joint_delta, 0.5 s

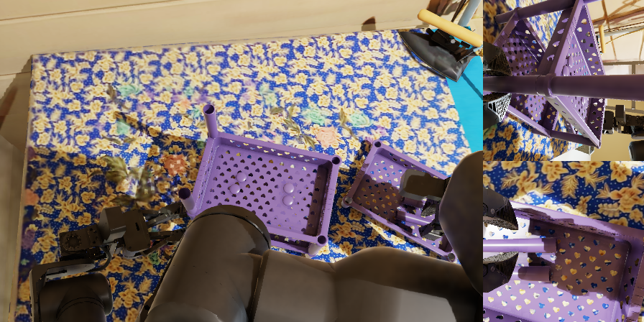R joints -17 -34 60 -110 48 62 75, 301 -155 33, 0 4 -100, 100 -5 0, 30. L joints 34 17 31 -74 15 -38 -84, 170 323 108, 52 -78 -34, -83 -56 0, 18. Camera -23 197 1030, 34 7 -94, 24 -97 1

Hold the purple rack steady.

R484485511461519526540502 L500500500500500500500482
